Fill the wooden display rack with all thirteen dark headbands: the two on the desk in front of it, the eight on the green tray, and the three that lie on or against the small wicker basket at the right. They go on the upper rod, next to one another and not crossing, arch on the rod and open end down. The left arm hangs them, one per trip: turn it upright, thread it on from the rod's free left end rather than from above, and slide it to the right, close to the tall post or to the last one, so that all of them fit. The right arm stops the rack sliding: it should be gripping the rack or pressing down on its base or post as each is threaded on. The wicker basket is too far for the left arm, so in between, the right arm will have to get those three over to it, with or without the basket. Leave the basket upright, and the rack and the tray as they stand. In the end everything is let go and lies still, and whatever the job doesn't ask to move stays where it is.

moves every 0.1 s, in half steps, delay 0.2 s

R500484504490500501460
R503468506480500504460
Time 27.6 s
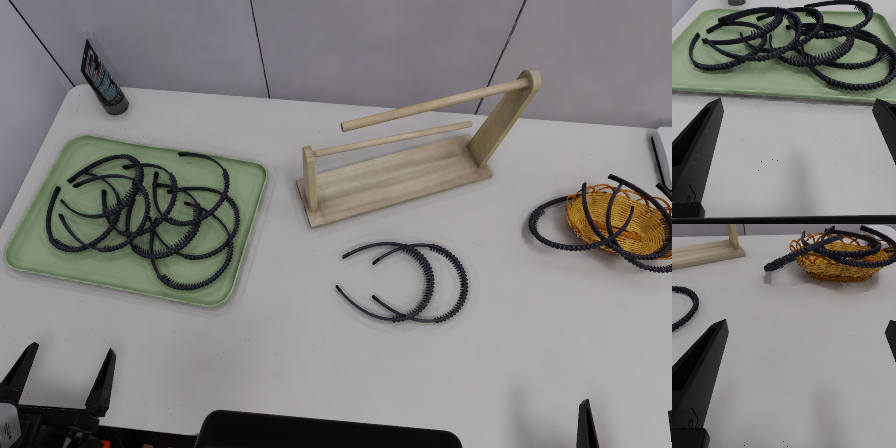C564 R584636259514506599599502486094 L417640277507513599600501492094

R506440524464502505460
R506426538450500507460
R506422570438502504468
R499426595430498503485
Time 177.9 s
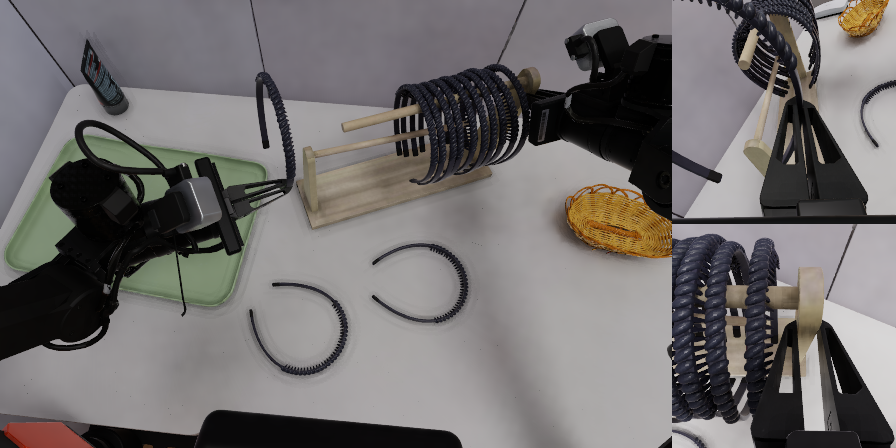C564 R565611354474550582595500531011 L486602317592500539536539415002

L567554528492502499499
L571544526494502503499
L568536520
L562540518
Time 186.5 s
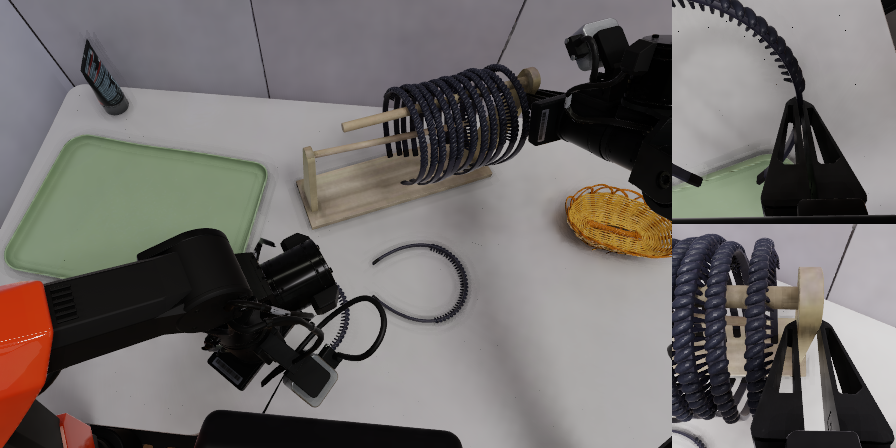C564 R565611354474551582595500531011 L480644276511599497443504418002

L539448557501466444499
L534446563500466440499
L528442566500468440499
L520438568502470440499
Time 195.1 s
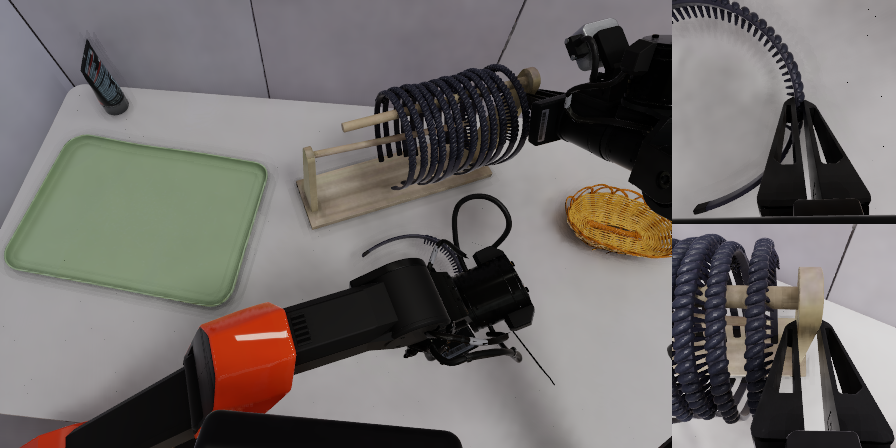C564 R565611354474551582595500531011 L537650289531591528545512411004

hold
hold
L495480494495500492497
L491460491489498487497
L476422496479492472497
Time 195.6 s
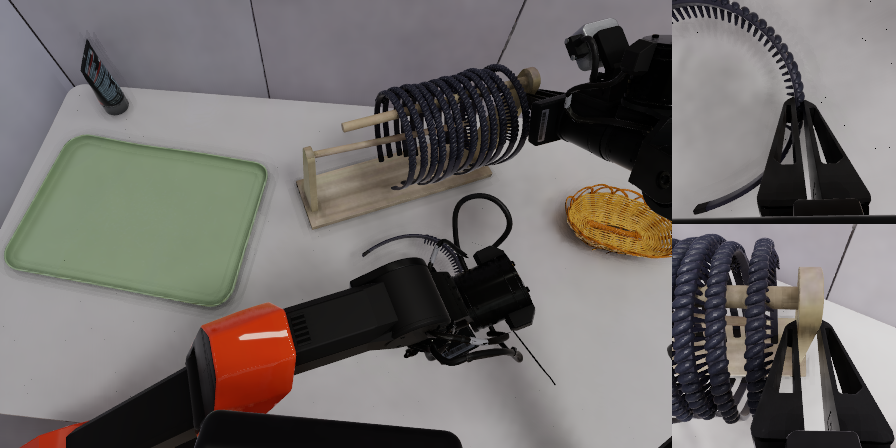C564 R565611354474551582595500531011 L538651289532591528545511411004

L465392509476486456497
L432378528477478446497
L413370536480472440497
L394380546488470437497
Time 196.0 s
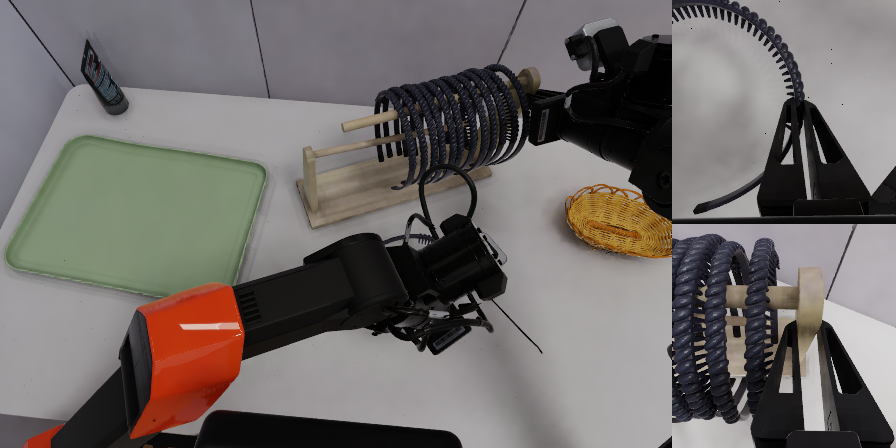C564 R565611354474551582595500531011 L533637290552584516552484416004

L388392551496468434497
L388408551502470436497
L388420551508472439497
L394424550517476440497
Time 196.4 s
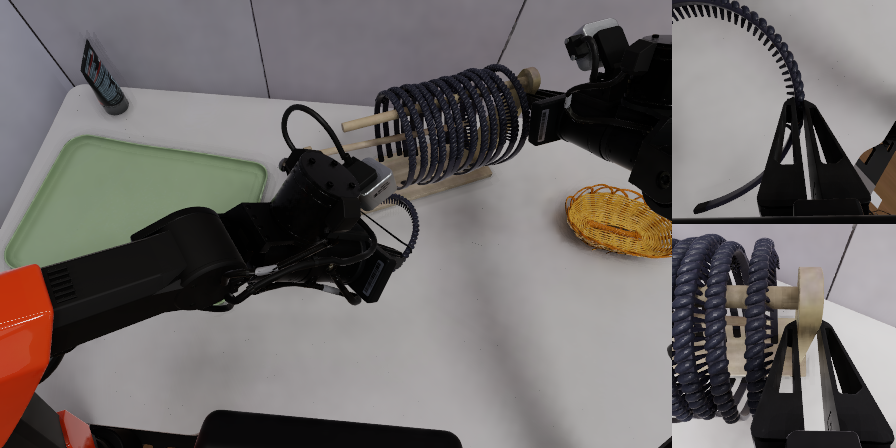C564 R565611354474551582595500531011 L515618301578557525555455430004

L400426549523480442497
L406426551531484449497
L410424553538484452497
L431432557544490460497
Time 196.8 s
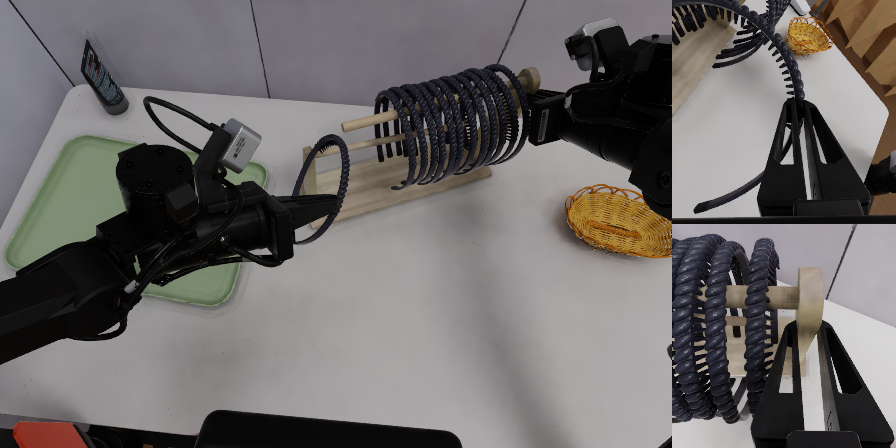C564 R565611354474551582595500531011 L497603312589517542544445429004

L449444559549494469497
L503490550529496483497
L552534539504496498497
L577544527
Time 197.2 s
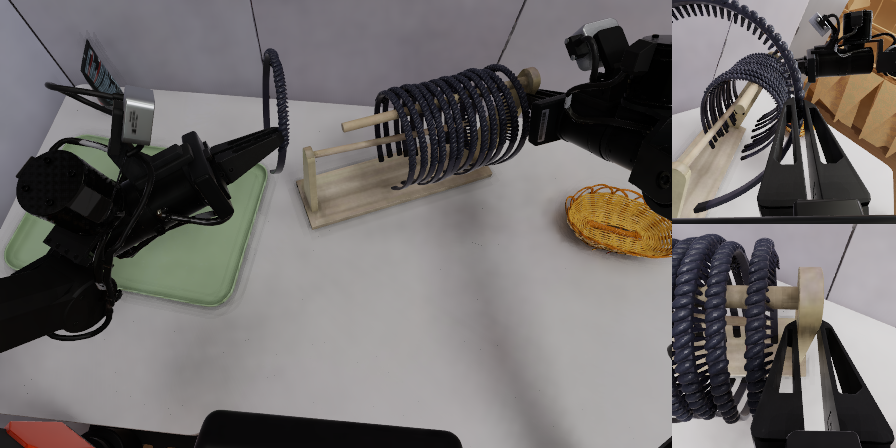C564 R565611354474551582595500531011 L486589322586481547537459416004

L575528525498500500497
L564532522
L560542519502498500497
L551560511
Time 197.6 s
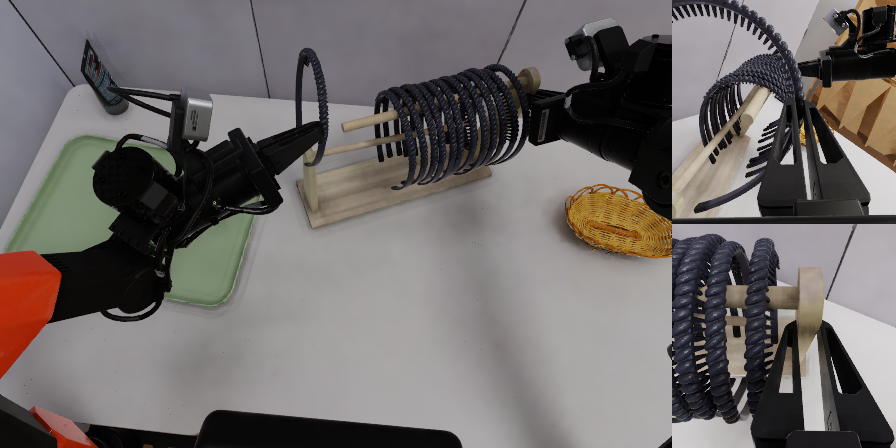C564 R565611354474551582595500531011 L500595327586482549538457418004

L548566502498500500497
L549562491496496498497
L555562485492494499497
L561546488492494497497
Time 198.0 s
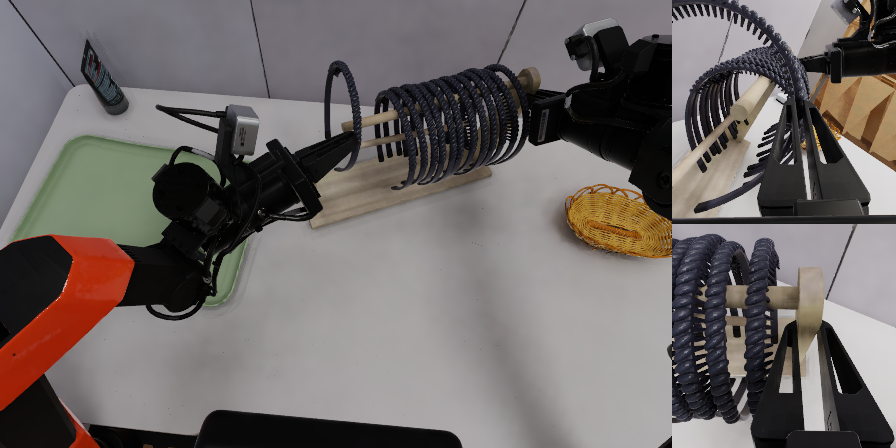C564 R565611354474551582595500531011 L508604328584481552540456419004

L560532500493492495497
L543520504496496496497
L526514502
L510508503
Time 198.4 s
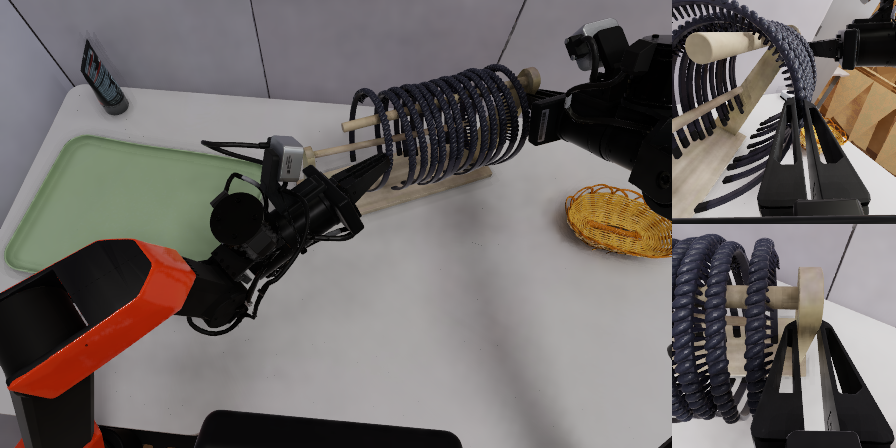C564 R565611354474551582595500531011 L519612327581482556542452423004

L504502502
hold
hold
hold
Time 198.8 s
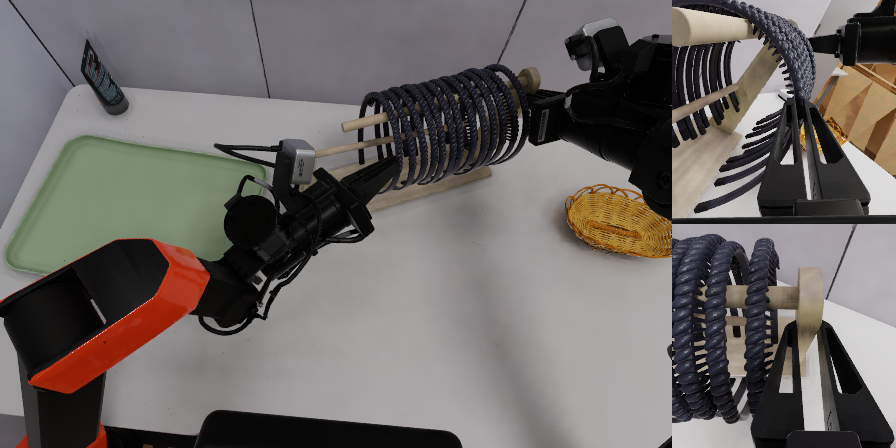C564 R565611354474551582595500531011 L520612327581481556542452423004

L500500502500500500514
L500500502500500500514
L500500500500500500511
hold
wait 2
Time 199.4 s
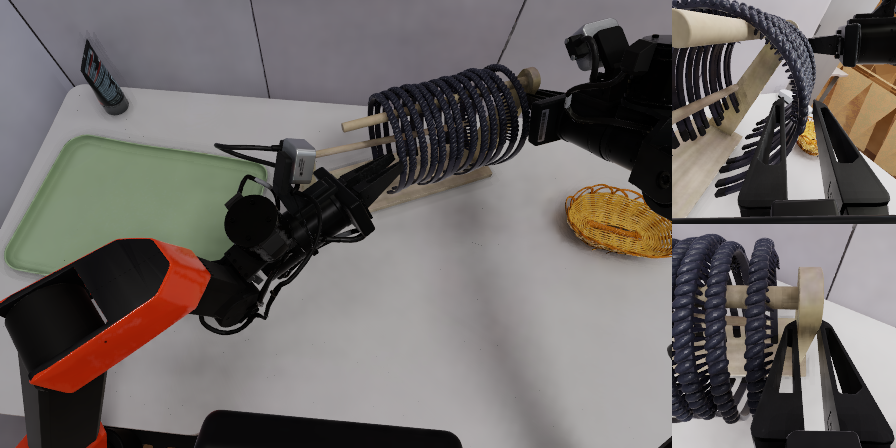C564 R565611354474551582595500531011 L520612327581481556542452423017

hold
L481504488
L464508475
L436506464508498519500
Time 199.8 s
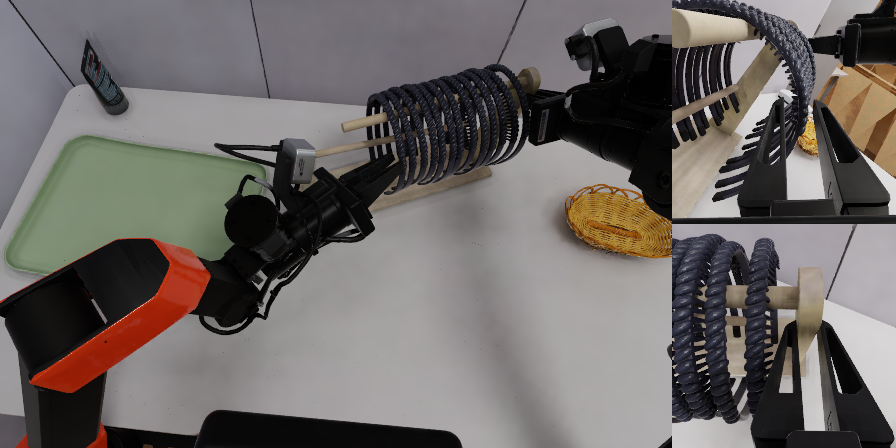C564 R565611354474551582595500531011 L519613327581481556542452423017

L418494459516496539500
L403478453521500556500
L400466445524506564500
L406462442521508550500
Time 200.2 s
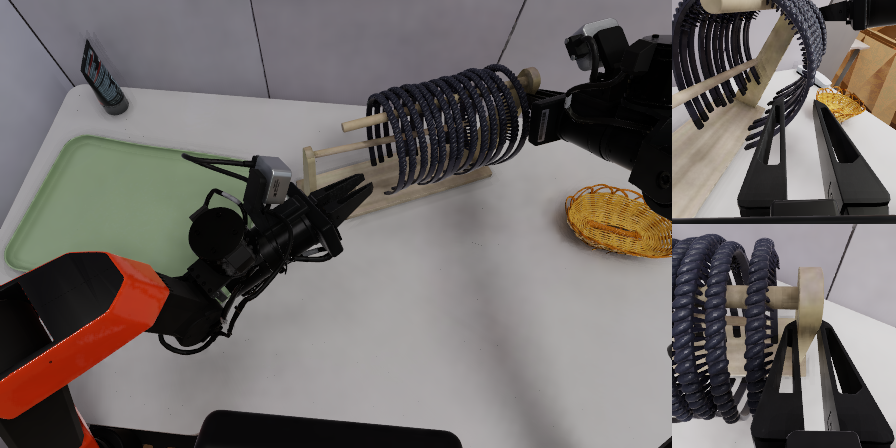C564 R565611354474551582595500531011 L507617320583500556553471420017

L416464440517510537500
L441476453512508523500
L461486467507504513500
L482492484505502506500
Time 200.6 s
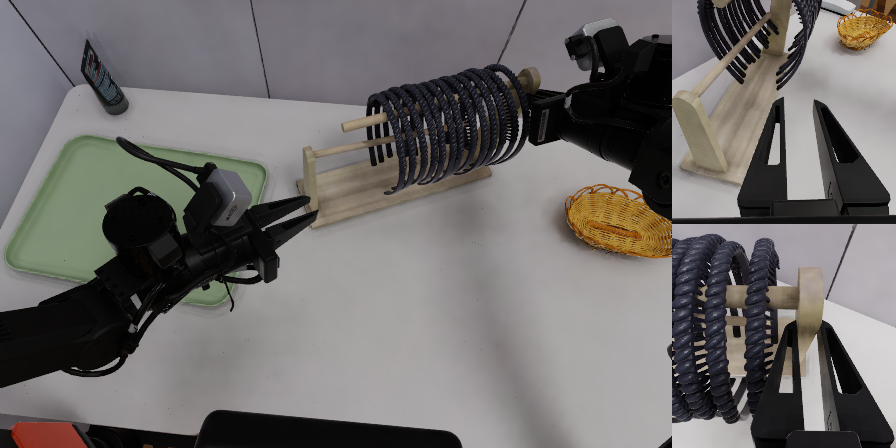C564 R565611354474551582595500531011 L491614310583520552553497415017

L493496493
hold
hold
hold
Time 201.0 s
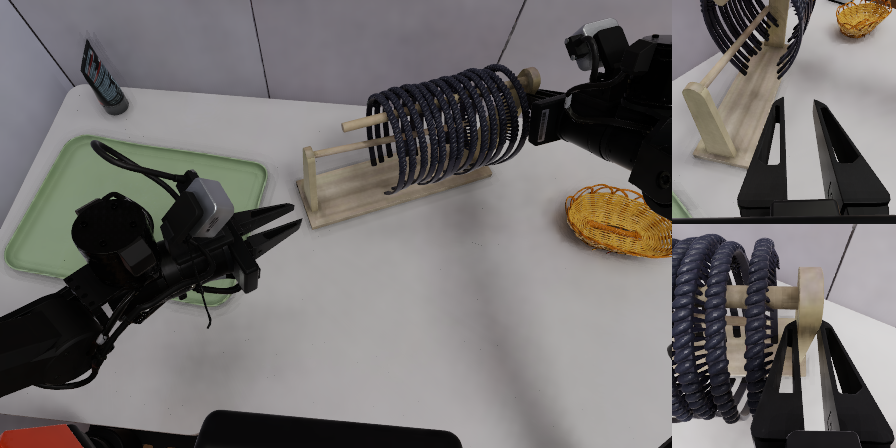C564 R565611354474551582595500531011 L489612308583521552553500415017

hold
R500500500500500500514
hold
R500500502502500498496
R502500502502500498489
R502502500500500498494
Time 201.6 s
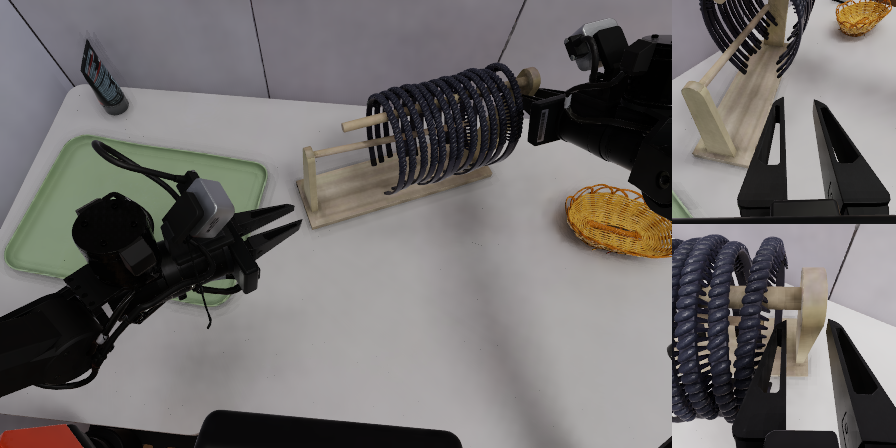C564 R564611354473550582595501531018 L489613308583521551553500415017

hold
hold
hold
hold
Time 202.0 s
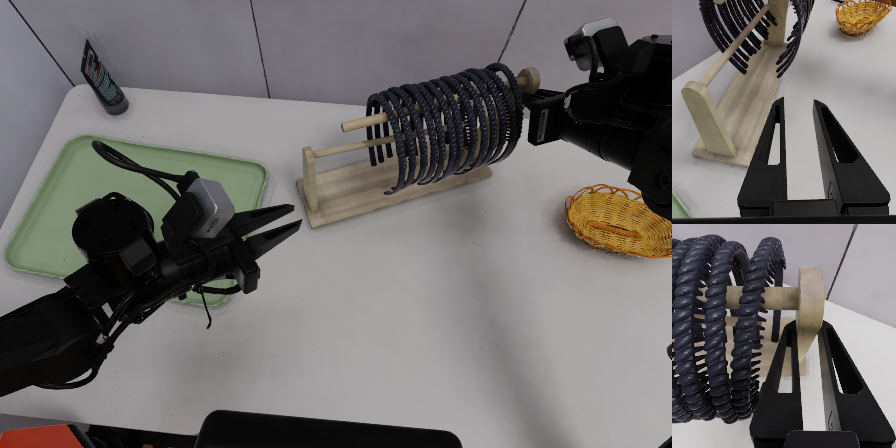C564 R565611354473550582595500531012 L489613308583521551553500415017

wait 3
R503494492
R506490483
R513480469
R516468456
R525452441
R532442433
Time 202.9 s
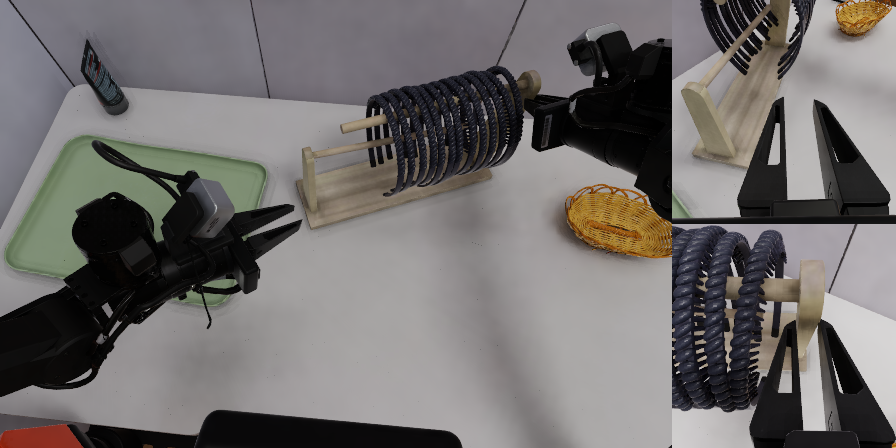C564 R566610349472552581595500532012 L489613308583521551553500415017

R540440430506504499500
R540440430506504499500
R531454447
R523464462
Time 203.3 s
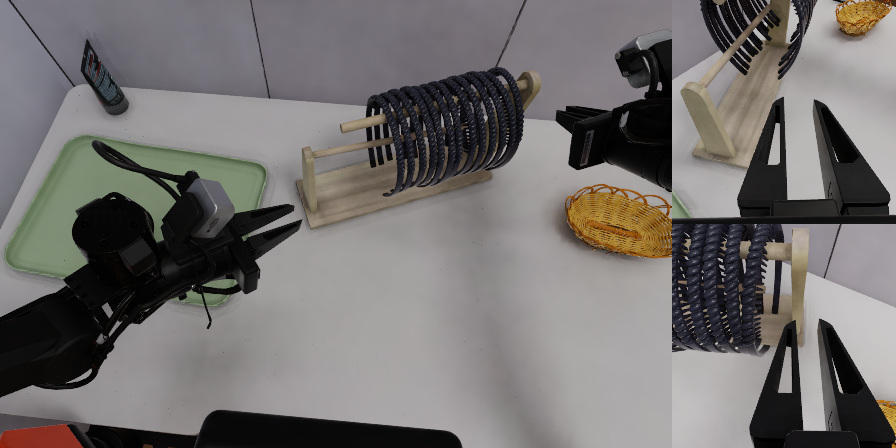C564 R571602337472552581595501532012 L489613308583521551553500415017

R512478481
R507488493
R504490500
R504492500
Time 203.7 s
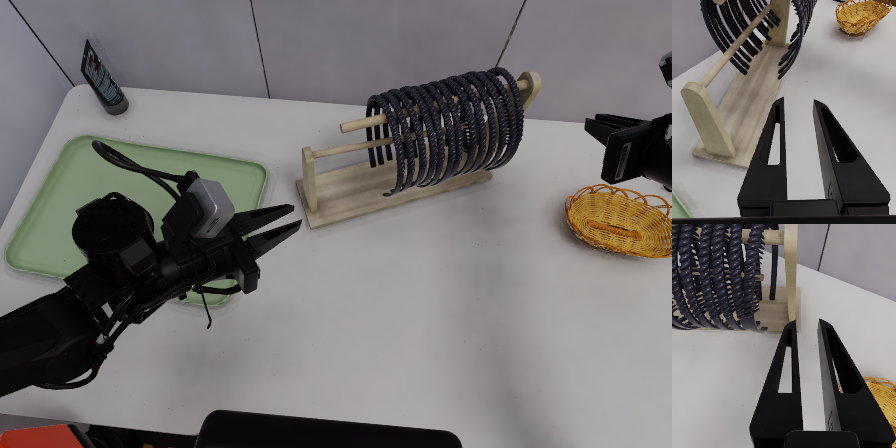C564 R574599332473551581595500532012 L489613308583521551553500415017

R504494500
R502496500
hold
hold
hold
